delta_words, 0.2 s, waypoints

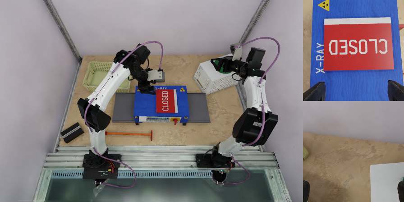R 349 657 624, -49 39 78, 87 28 41, 88. L 4 690 473, 52 85 0, -1 1 -100, 62. Camera 949, -1 87 50, 100 1 0

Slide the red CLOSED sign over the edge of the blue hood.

R right 0 L right 36 down 19 away 3 ccw 2 tipleft 2 close 1
